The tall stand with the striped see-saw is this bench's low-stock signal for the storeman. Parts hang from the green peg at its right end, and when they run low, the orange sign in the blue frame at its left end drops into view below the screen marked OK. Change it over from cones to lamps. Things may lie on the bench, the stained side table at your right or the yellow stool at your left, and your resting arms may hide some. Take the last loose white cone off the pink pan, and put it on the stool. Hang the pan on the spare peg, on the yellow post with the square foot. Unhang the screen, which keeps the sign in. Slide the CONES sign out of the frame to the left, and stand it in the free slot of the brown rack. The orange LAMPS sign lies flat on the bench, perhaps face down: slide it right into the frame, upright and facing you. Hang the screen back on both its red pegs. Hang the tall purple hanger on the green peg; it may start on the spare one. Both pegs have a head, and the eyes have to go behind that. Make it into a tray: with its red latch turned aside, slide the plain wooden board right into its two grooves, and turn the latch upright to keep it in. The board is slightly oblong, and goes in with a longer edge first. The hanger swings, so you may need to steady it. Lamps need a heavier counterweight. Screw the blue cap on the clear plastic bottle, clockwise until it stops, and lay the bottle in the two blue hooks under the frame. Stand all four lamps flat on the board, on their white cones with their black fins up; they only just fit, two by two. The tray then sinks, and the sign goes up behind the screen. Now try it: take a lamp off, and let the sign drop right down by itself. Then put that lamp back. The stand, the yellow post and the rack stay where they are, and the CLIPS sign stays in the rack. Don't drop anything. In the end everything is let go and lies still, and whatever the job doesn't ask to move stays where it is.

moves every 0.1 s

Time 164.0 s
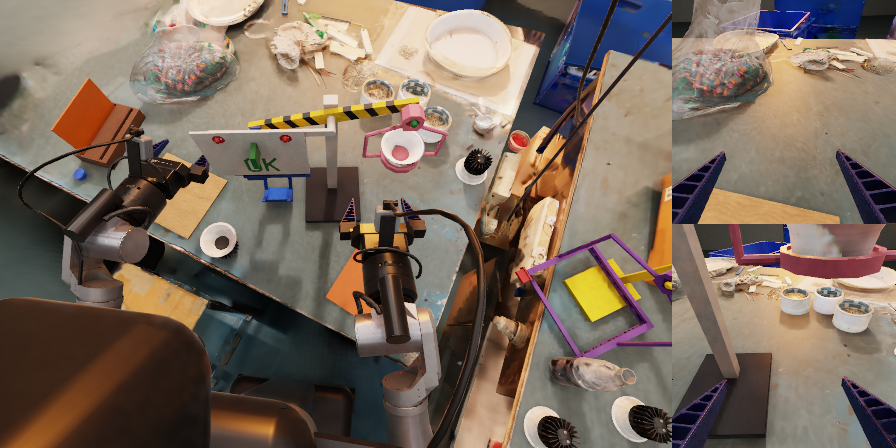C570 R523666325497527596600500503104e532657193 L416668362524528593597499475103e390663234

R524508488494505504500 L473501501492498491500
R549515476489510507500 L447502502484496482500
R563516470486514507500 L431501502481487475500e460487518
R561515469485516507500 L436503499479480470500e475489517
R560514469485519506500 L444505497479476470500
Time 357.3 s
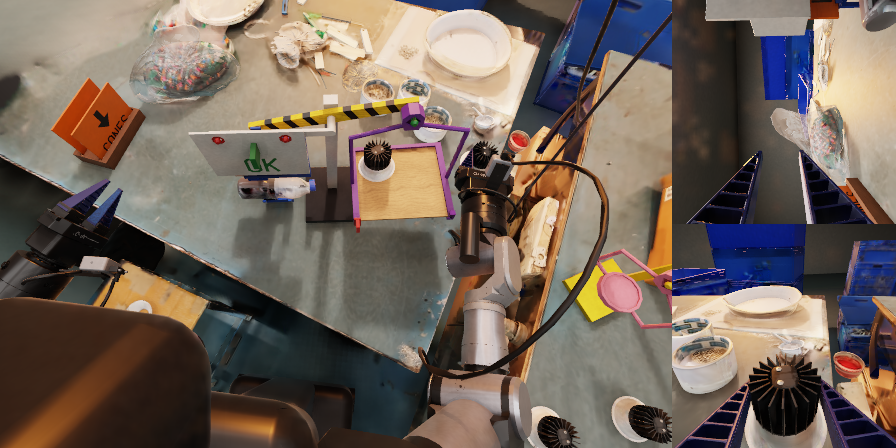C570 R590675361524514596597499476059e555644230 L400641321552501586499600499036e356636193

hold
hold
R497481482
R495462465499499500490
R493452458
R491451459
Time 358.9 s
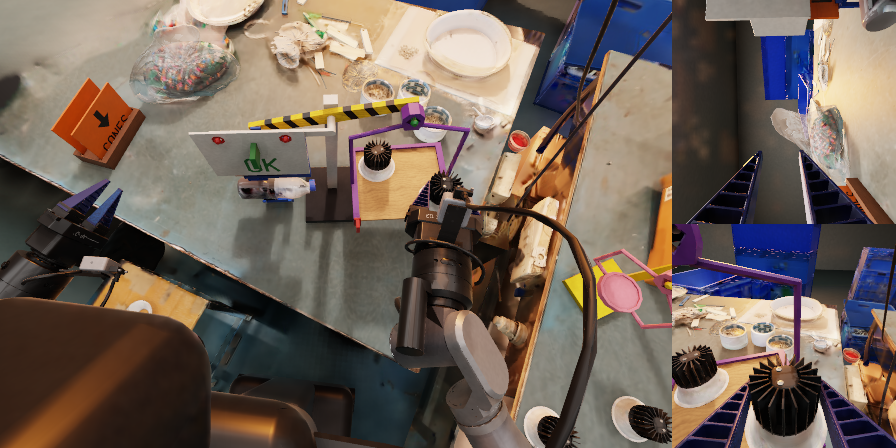C570 R549643322521519596598493480059e562636196 L400641321552501586499600499036e356636193

R463519512
R481514507
R496507503
R498501502
R500498501
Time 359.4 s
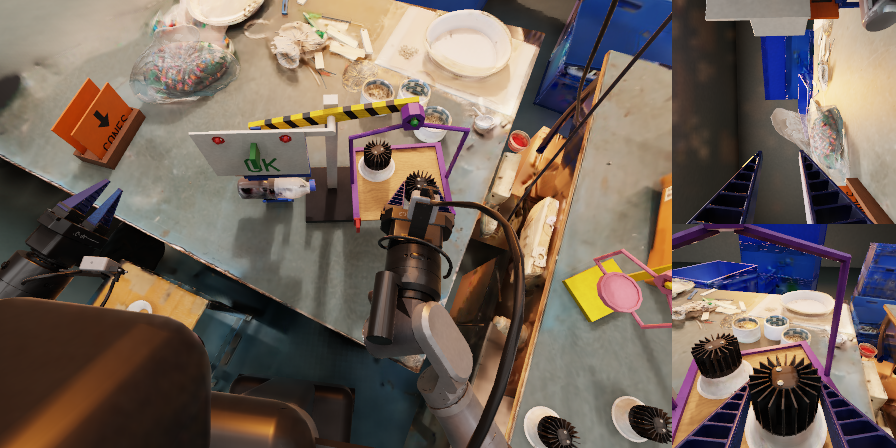C570 R542648325519521596598493482059e558644202 L400641321552501586499600499036e356636193

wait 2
R502502515500499499490
R504505530501499498490
R505505531
R505507530
R505506530
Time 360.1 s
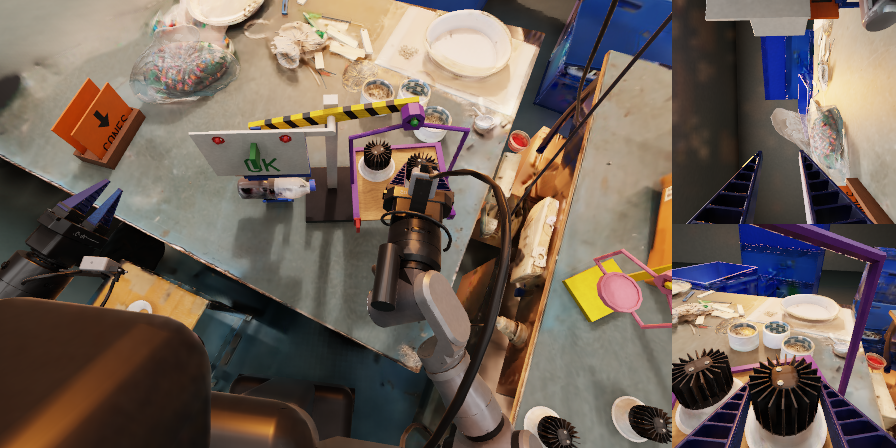C570 R544650338519519596598492482059e557645212 L400641321552501586499600499036e356636193

R504506527
R502503514
R501505511
R501506512
R502506513
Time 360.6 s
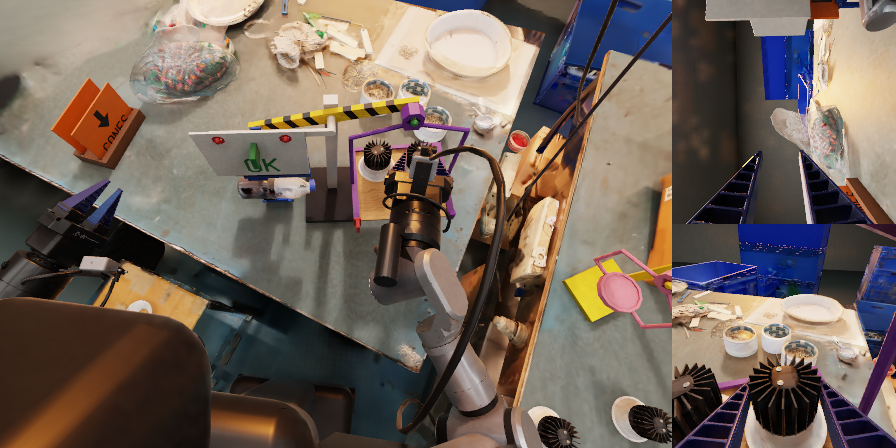C570 R545653346519519596598492482059e556646218 L400641321552501586499600499036e356636193

R501503508
R500503505
R500504505
R501504505
R501503505
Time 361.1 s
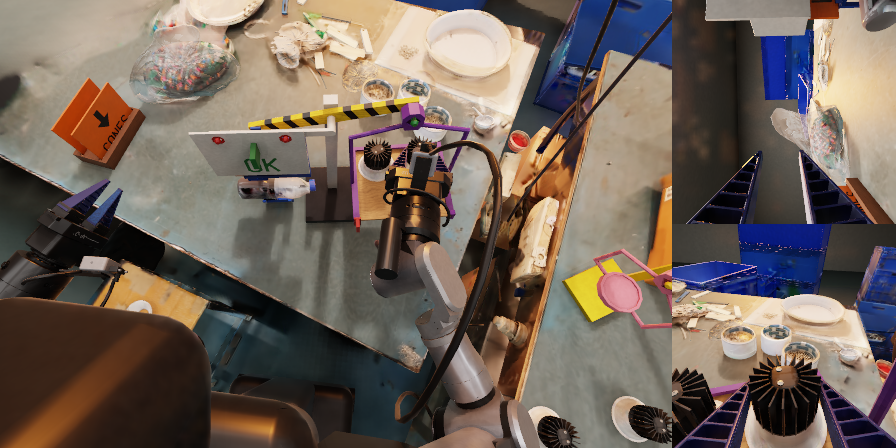C570 R546654349519519596598492482059e555646220 L400641321552501586499600499036e356636193

R498503501
R496504498499500502490
R495505497498500503490
R496505497497500504490
R498504498498500502514
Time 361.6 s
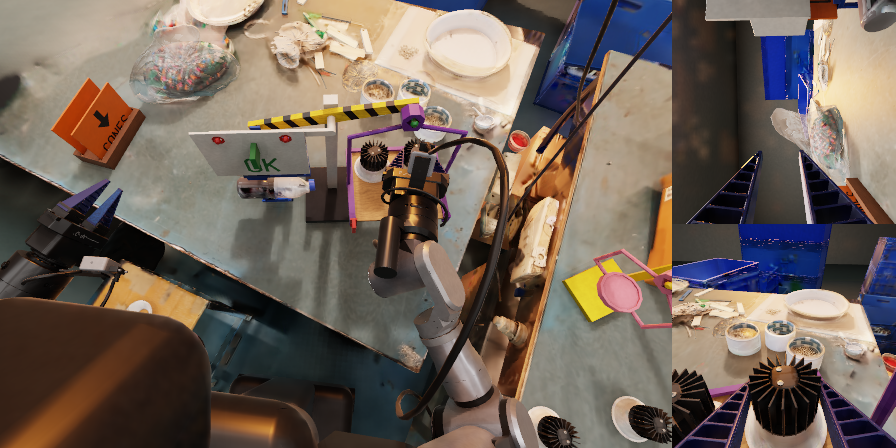C570 R544655348518522596598495483060e555646221 L400641321552501586499600499036e356636193

R500501499500500500514
R500501499500501500511
R500502499
R499502500
hold
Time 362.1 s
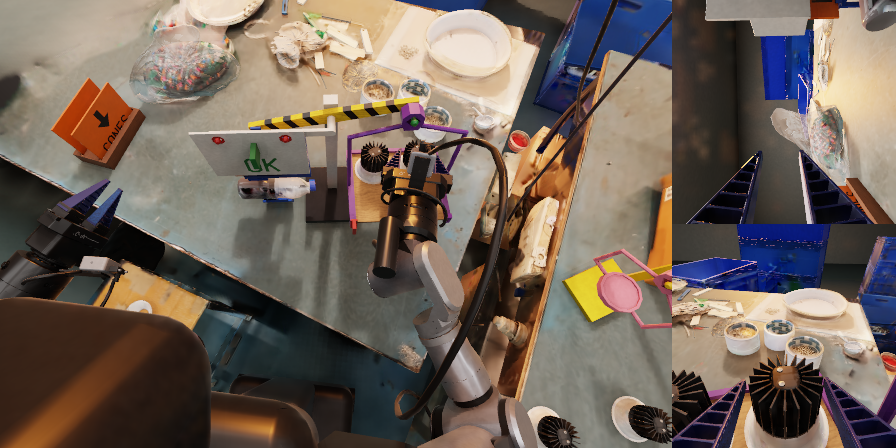C570 R544655348519522596598495482071e555647220 L400641321552501586499600499036e356636193

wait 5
R497494482
R493488464
R498488456500505498500
R504492456500510497500
R513500456500519497500
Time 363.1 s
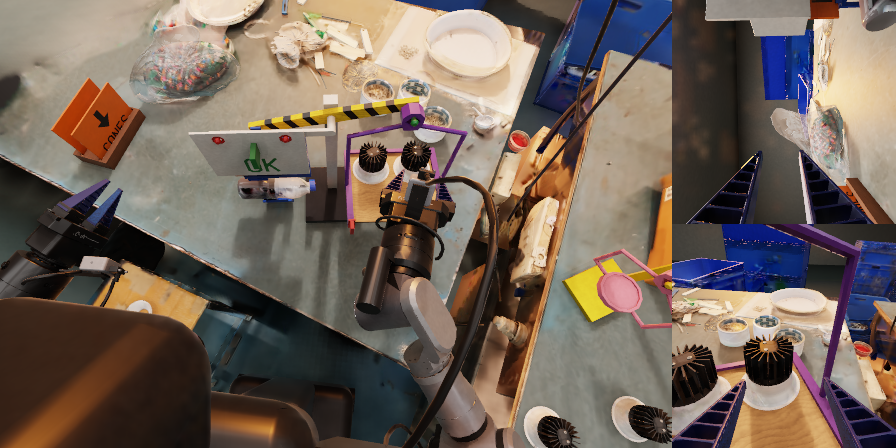C570 R545651330531521593595491470071e551649209 L400641321552501586499600499036e356636193

R522506455500527495500
R522508449502528495500
R522508442504527496500
R521515439503522498500
R520521439501517498500
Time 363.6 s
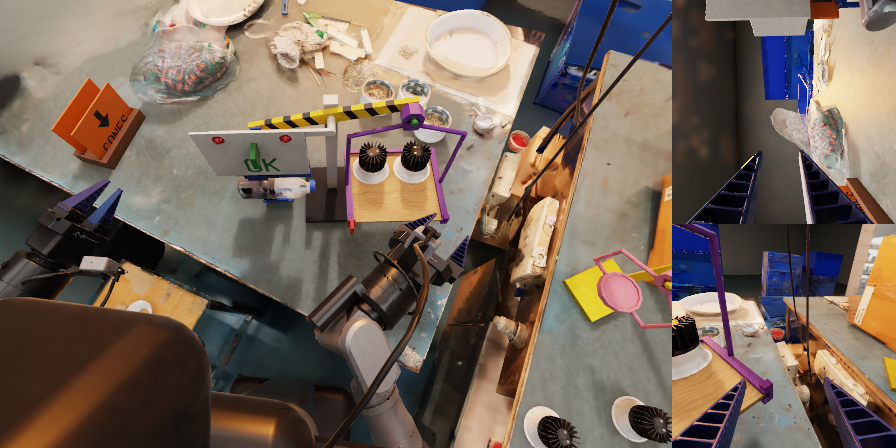C570 R558654302571511570571488430071e532657196 L400641321552501586499600499036e356636193

R520525438499514499500
R519528439499512501500
R520527439499510502500
R520525439499509501500e503472454
R521521438499508501506
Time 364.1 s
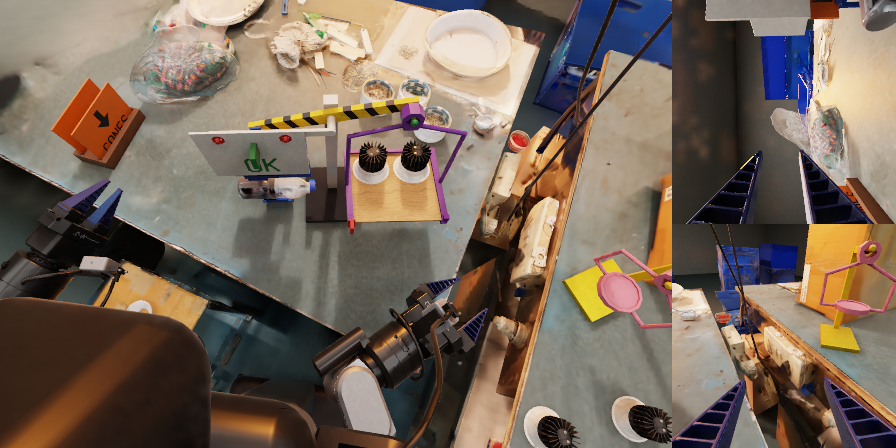C570 R568666272583512554555491417073e529647173 L400641321552501586499600499036e356636193

R521521437499507502506
R522518436499506503500
R522516436499506503500
R522514436499506504500
R522513436498505504500
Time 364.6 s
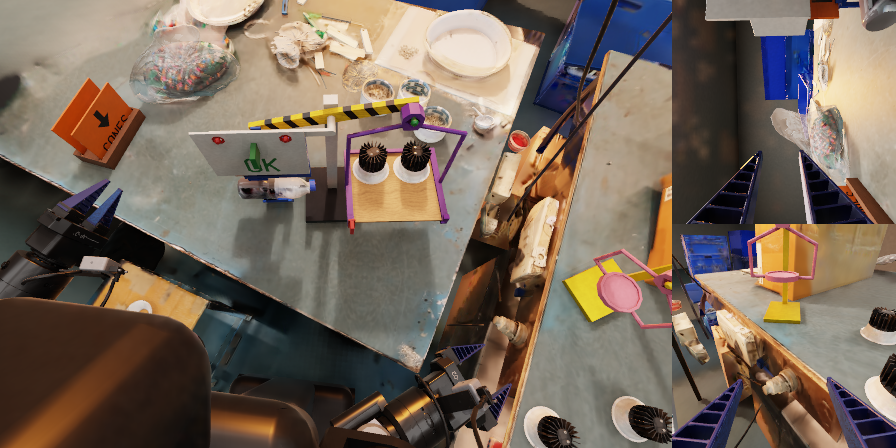C570 R579675240588518544546496411077e531626155 L400641321552501586499600499036e356636193

R523513436498505504500e499450477
R523513436498505505500e498453482
R532510441498504504500
R540509447498502504500
R532504468
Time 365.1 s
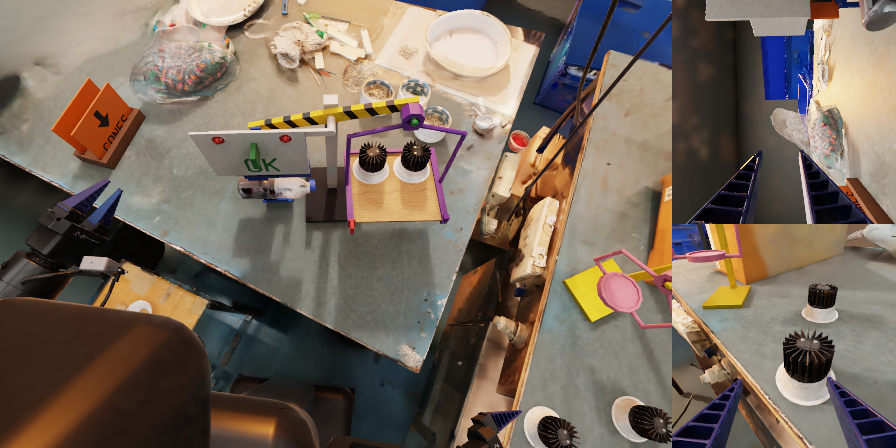C570 R593681212589526538540500408077e535605149 L400641321552501586499600499036e356636193

R520501485499500500500
R508500497
R503500498
hold
hold
R511503502
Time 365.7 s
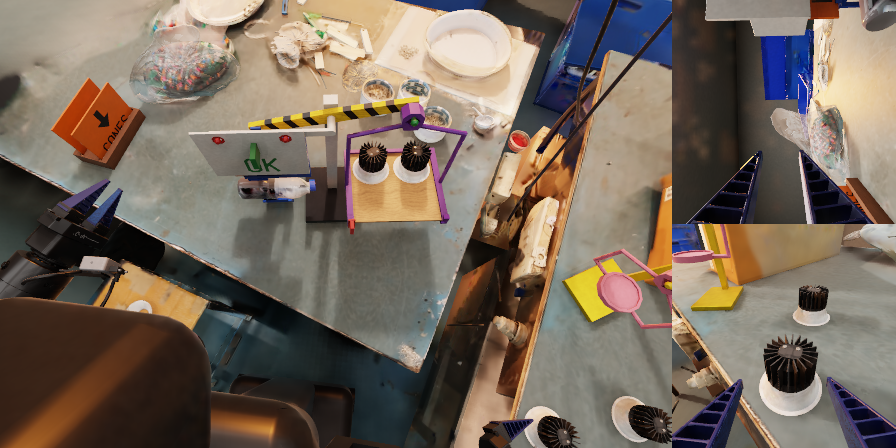C570 R597681209589526538539500408077e537603149 L400641321552501586499600499036e356636193

R521506505
R526506509
R524506508
R516503505
R507501503500500500467
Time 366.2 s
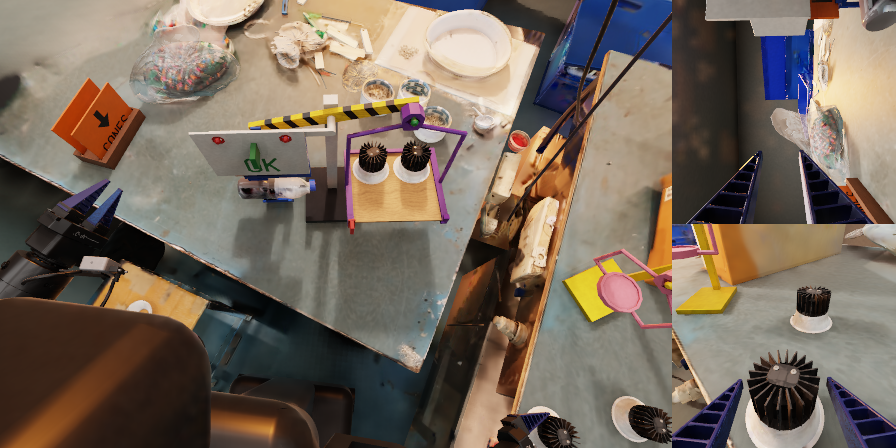C570 R607684212589526538539500408071e542605152 L400641321552501586499600499036e356636193

R502500501500500500467
R501500502500499500480
R500500502500499500487
R500499501499500500487
R500499501499500500487
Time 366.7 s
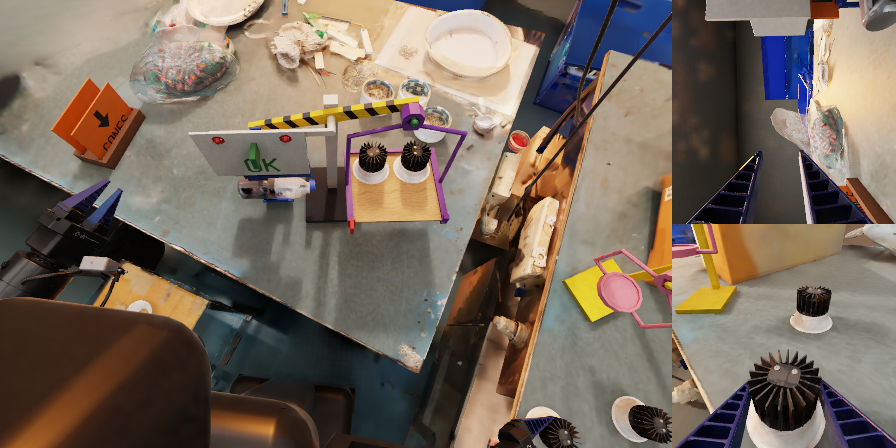C570 R607684212589526538540499408058e542604152 L400641321552501586499600499036e356636193

R500484501
R500468500
R501475500
R500491500
hold
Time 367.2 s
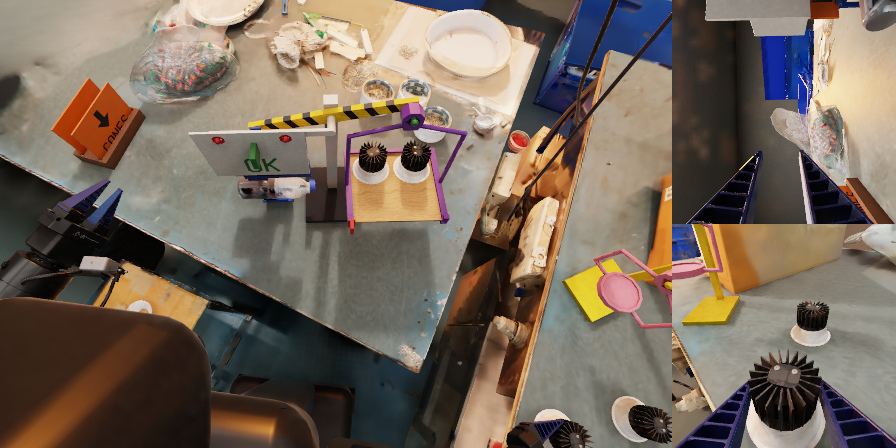C570 R607676212589526538540500408058e544597152 L400641321552501586499600499036e356636193

hold
R496493528500493500490
R493486556500485500490
R489481571501481500490
R487481570501481500490
R483481569501480500490
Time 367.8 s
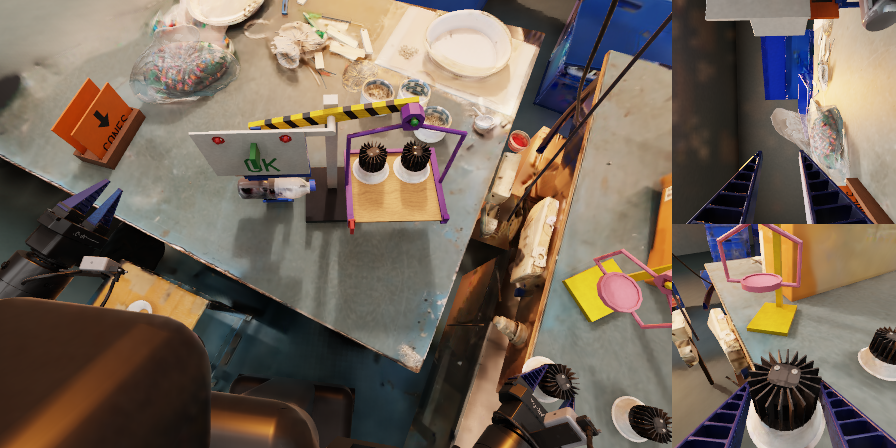C570 R602669240575527561563499422058e553594159 L400641321552501586499600499036e356636193

R481481568501480500490e520494517
R478480567500479500490e519492517
R477478566501477500490
R472477563501476499490
R469477559500476499490
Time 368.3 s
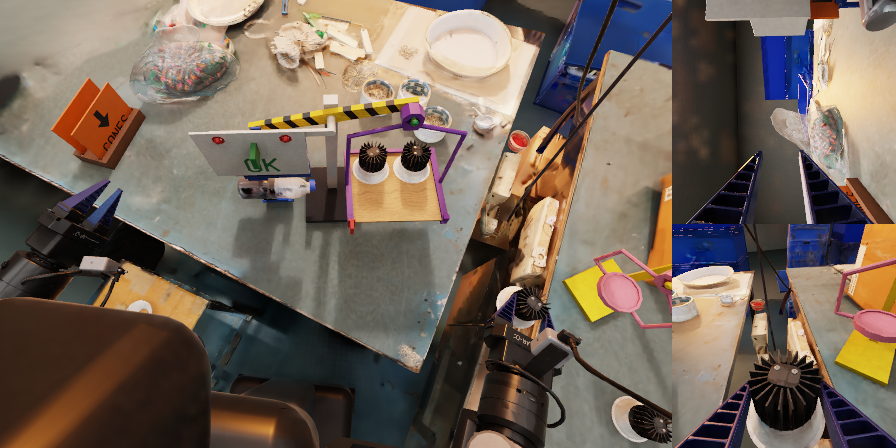C570 R590660273545527585589500454058e564588169 L400641321552501586499600499036e356636193

R463475556500475500490
R459473553501475499490e509491515
R454472547501476499490e506498509
R451469543502476499490
R445471538503475500490
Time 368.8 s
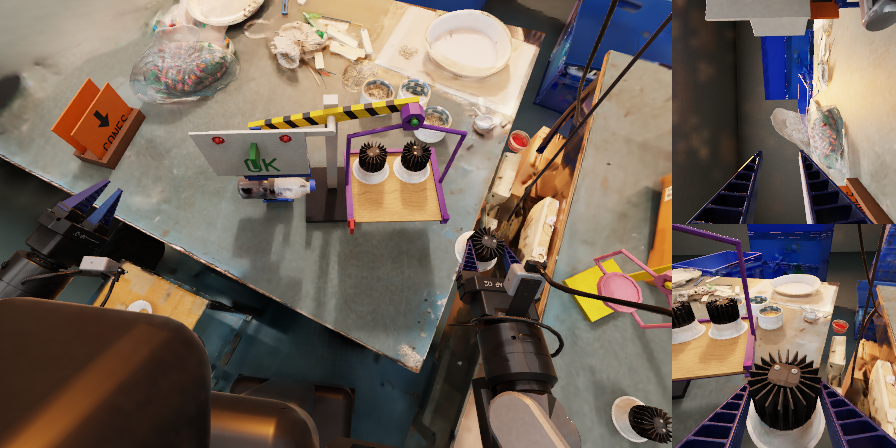C570 R566647297503526596600500497058e569585177 L400641321552501586499600499036e356636193

R442474534503476499490
R440486528501477499490
R434497525499476500490
R434507521494476501490e515527532
R434509520491476501490e517519544
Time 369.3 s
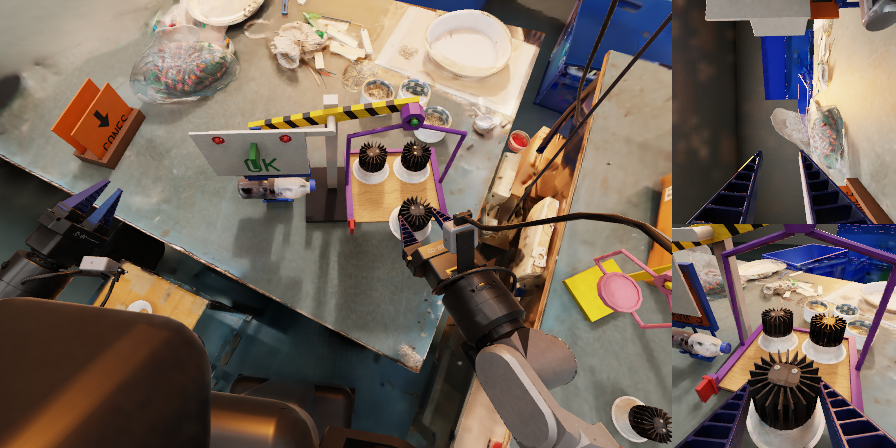C570 R533645310462531587592503539058e575594188 L400641321552501586499600499036e356636193

R455505513494484500490
R477502506497491500490
R492503502498497501490
R498499502e501497504
hold
